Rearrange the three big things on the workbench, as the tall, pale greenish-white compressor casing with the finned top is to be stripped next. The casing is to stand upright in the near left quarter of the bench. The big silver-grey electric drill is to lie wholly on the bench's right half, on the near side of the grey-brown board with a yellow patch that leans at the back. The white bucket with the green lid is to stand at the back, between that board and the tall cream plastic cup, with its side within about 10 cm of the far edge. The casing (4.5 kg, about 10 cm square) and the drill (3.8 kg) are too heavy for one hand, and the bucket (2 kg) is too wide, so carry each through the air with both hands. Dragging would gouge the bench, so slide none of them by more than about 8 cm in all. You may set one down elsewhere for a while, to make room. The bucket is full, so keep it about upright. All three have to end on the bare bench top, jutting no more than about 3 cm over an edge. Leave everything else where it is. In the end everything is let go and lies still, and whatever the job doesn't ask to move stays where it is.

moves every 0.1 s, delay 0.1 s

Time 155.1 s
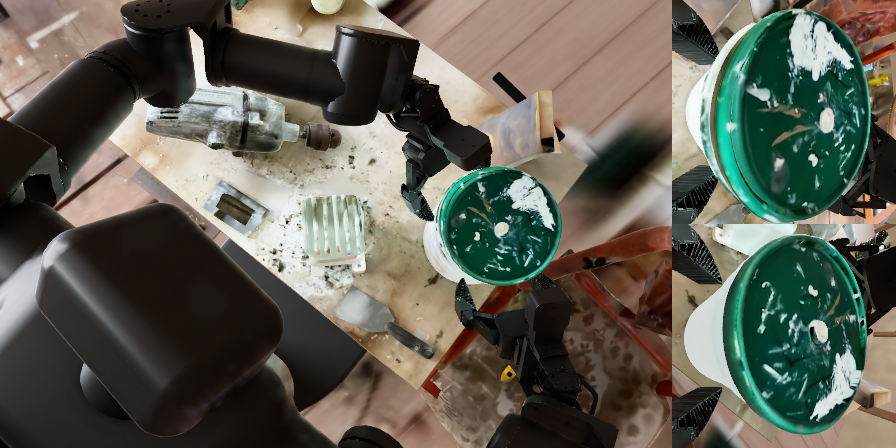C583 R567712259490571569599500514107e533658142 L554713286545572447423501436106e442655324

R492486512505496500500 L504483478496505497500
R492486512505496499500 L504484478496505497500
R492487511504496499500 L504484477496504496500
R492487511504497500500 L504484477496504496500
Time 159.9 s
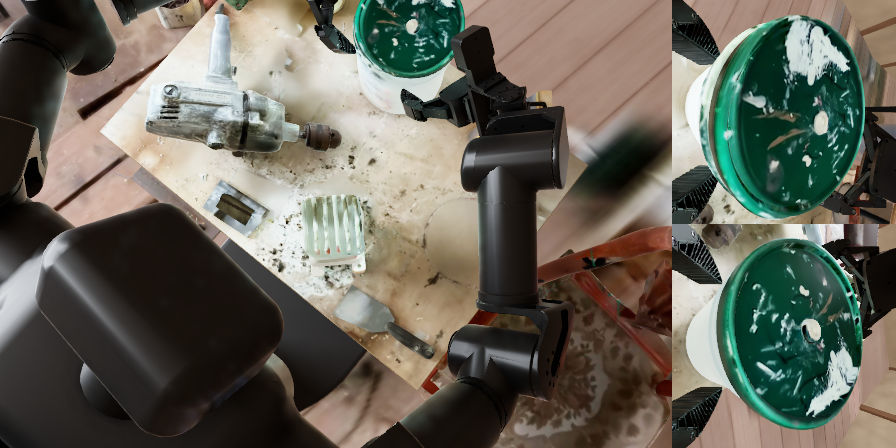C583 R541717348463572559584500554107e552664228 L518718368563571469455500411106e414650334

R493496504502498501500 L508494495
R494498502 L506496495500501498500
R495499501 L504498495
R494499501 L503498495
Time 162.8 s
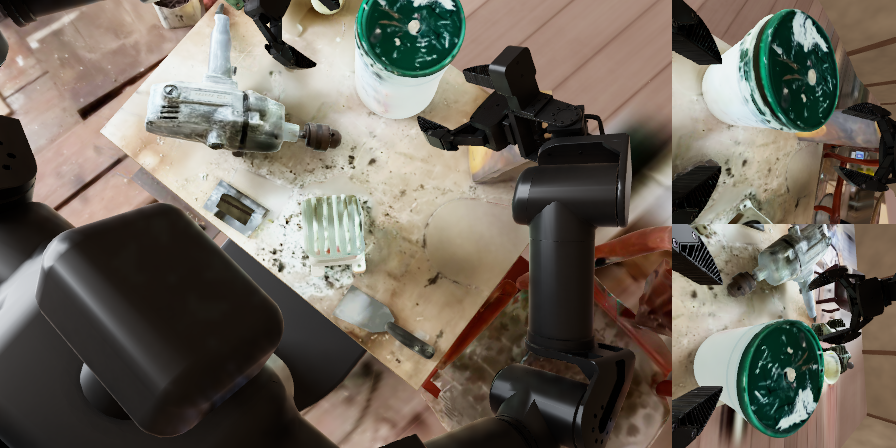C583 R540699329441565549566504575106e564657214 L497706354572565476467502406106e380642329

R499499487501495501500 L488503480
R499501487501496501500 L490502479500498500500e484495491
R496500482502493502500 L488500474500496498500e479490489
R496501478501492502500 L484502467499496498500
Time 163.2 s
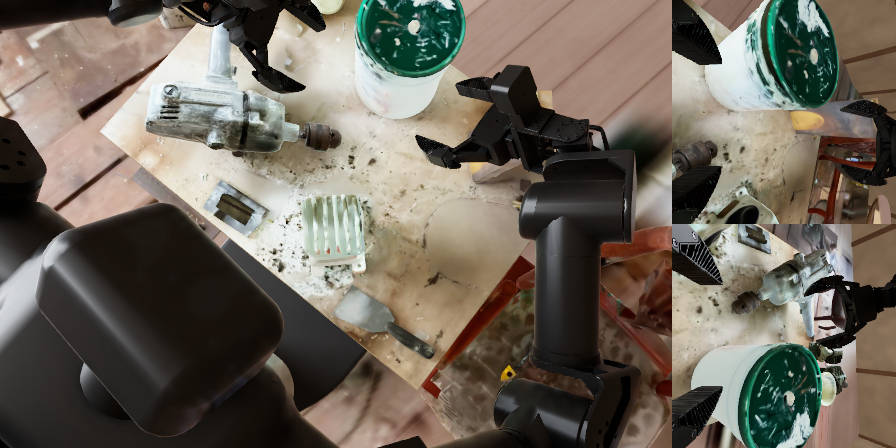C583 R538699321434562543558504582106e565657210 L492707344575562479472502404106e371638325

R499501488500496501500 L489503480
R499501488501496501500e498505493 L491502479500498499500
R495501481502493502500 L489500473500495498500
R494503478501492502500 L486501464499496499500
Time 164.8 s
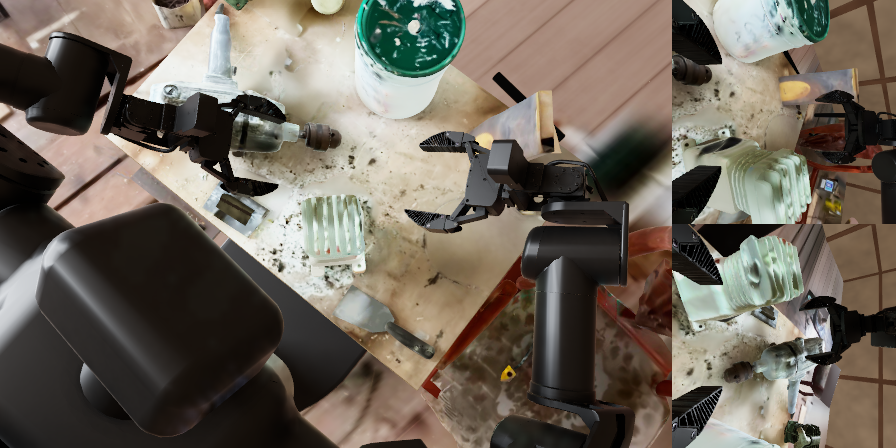C583 R526700293415550515520503598106e564660199 L481703302585553495493503400106e358620317

R497504488501496501500 L495500476
R497503487501495501500 L497500477498498499500
R495502481501493502500 L498498471500496498500
R494504480500493502500 L497498464499496498500
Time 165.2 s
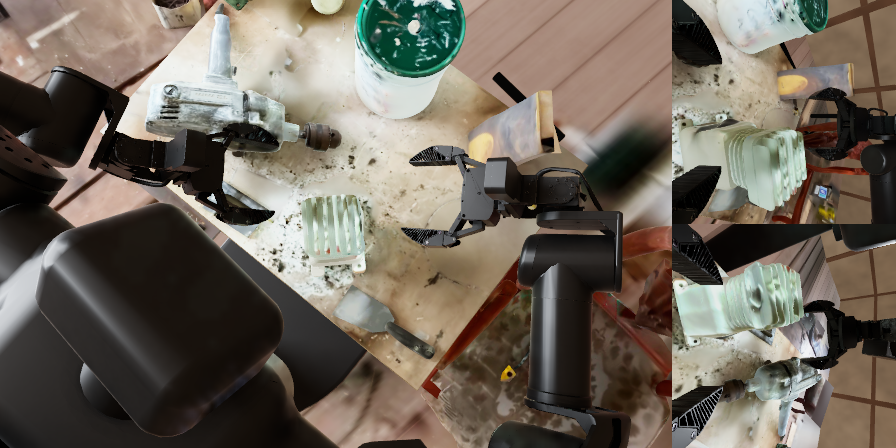C583 R523700286412547508510502600106e564660197 L479702291587550499498502400106e357623316

R497504487500496501500e504494497 L497500475
R498502490501496500500e506492498 L498501481499498500500
R500502490501496499500 L500501483500498499500
R499501491500496500500 L501501482499498499500
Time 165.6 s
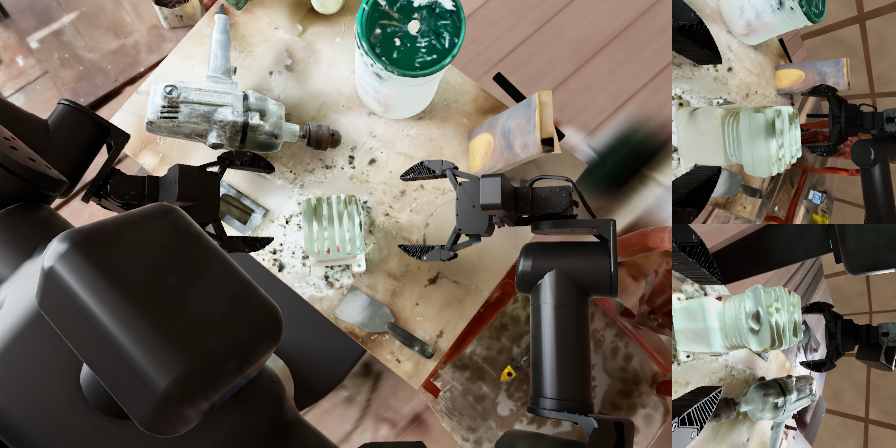C583 R521701280411546502502501600106e564660196 L479701281588548502501501400106e357628315

R499501493500497501500 L500501486
R500501495 L500500488499499499500
R500502496500499500500e505493500 L500501491
R500501496500498500500e506491501 L500502493
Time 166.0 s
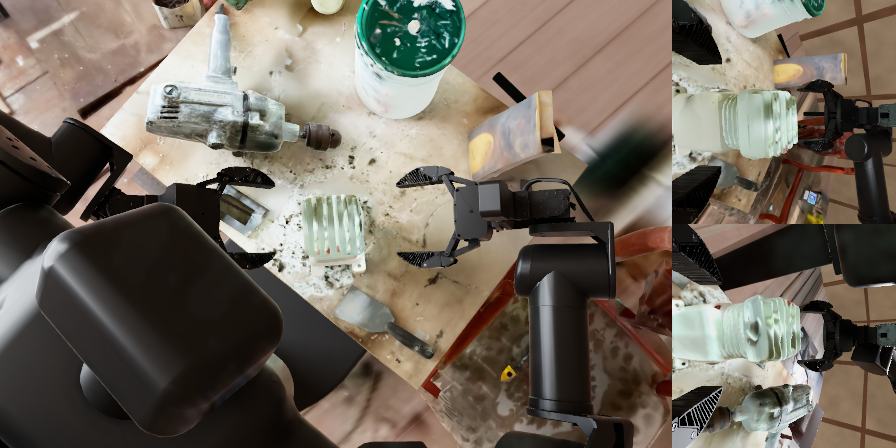C583 R520701277410544498498501600106e565659195 L480701276588547502503499400106e357633314

R502501497 L499502495
R502501498500499499500 L500501495501499500500
R502501498 L500501495
R501500499501499500500 L500501494
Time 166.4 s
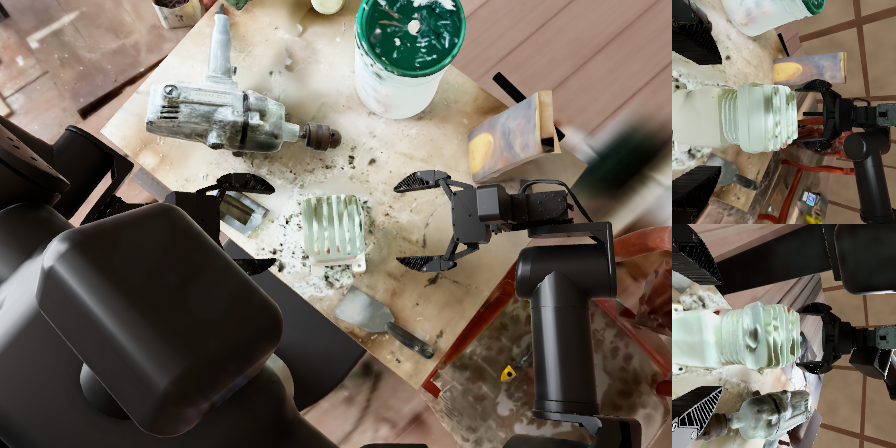C583 R520702276410544496496501600106e566657195 L480701274588547503504500400106e357635313

R501500499e505493501 L500501496500499500500
Re505492501 L499501498
R504502500
R503501502
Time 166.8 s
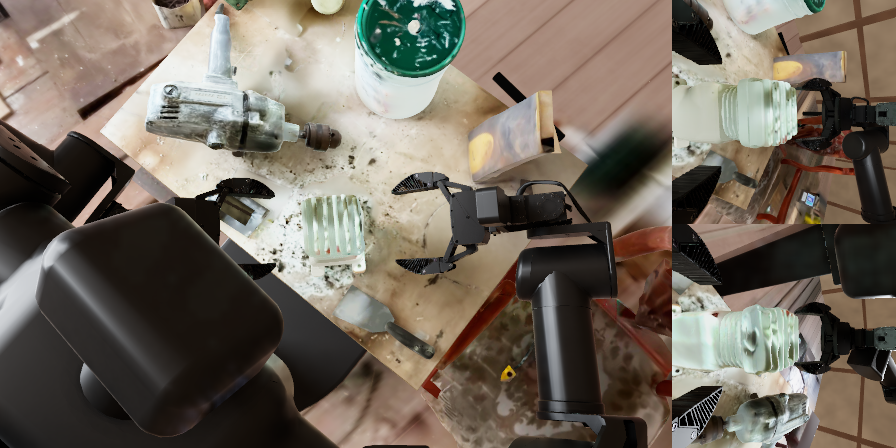C583 R519702275410543495495500600106e567656195 L480701273588547504505499400106e357636312

R503500502
R503500502
R503500502
R502500502
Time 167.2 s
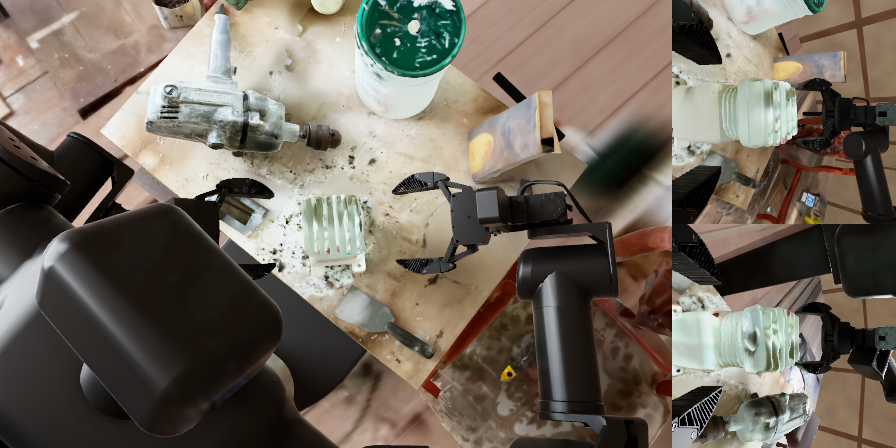C583 R520702275410544496495500600106e567656195 L480701273588547504505500400106e357636312

hold
hold
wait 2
R487506501500499500500 L510507502500499500500
R473512502500498500500 L519513503500498500500
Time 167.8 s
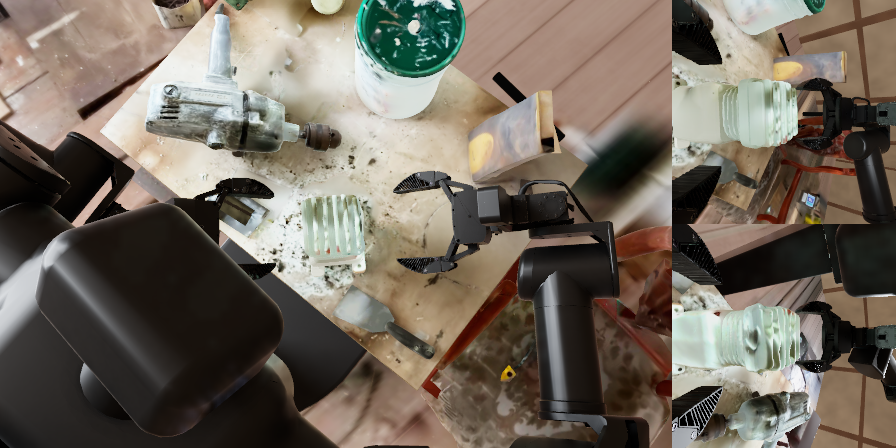C583 R519702276411545496496500600106e567656196 L481702273588547504505500400106e358639312

R464514500500497501500 L524513505500497499500
R464515498 L528514505
R465516496 L531515504
R471513495 L527511504
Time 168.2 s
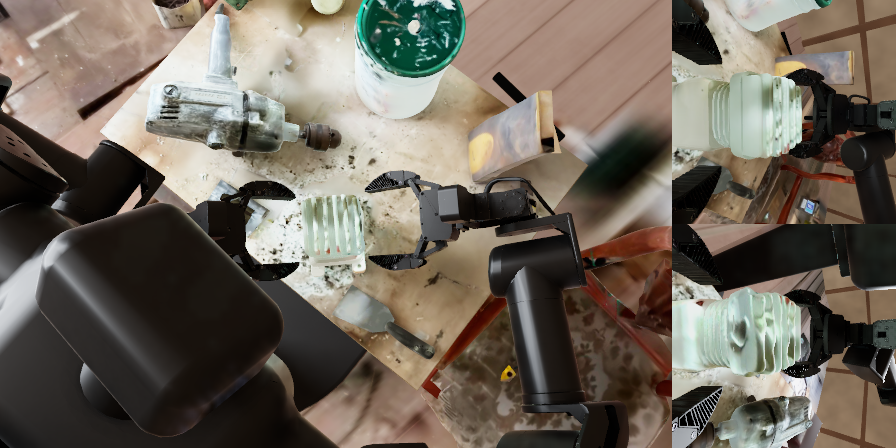C583 R506709276411545495494499600106e564660197 L491709274588547507508499400106e363652310

R477509496 L522509503
R485506498 L514506502
R488504498 L509503502
R493502498499499500460 L505501501501501500460
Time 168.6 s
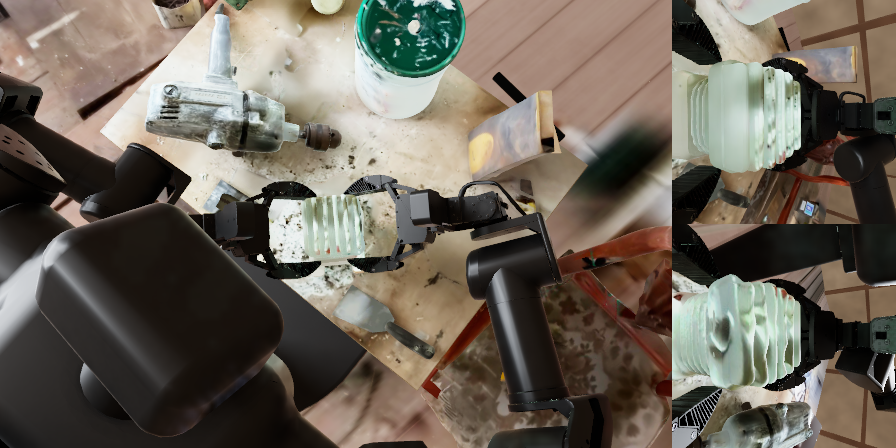C583 R499712276411544494494500600106e563662197 L497712275588547507508500400106e368659308

R496500498499499500460 L503500501501501500460
R498500499500499500460 L502499501500500500460
R498499500500500501460 L501499502500500500460
R498499500500500501460 L501499502500500500460
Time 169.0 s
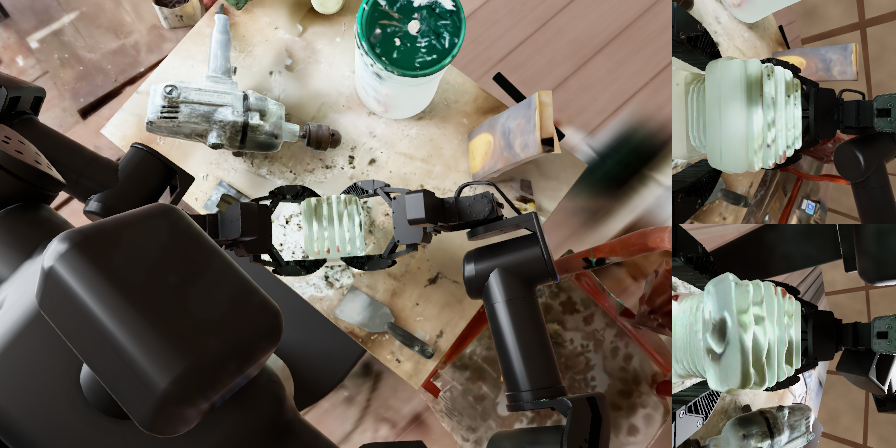C583 R499712275411545494493501600096e563662197 L498712275588547506507500400096e368659308

R498499500500500501460 L501499502500500500460
R499497501 L502496502
R500495502501500501490 L503493502500499499490
R500494503 L503492502
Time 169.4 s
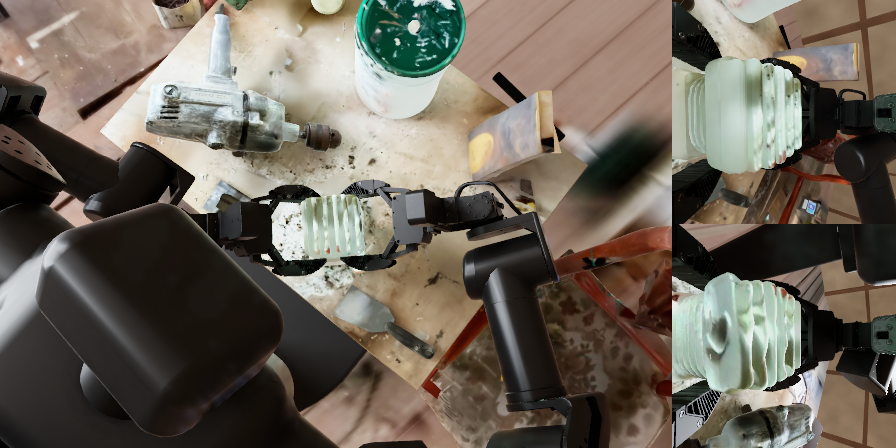C583 R499712275411544494493501600096e563662197 L498712275588548506507500400096e368659309

R501492503502500501490 L504490502500500497490
R501491504 L505489502500500497490
R502490504 L505487502500499496490
R502488505 L506485501500499496490
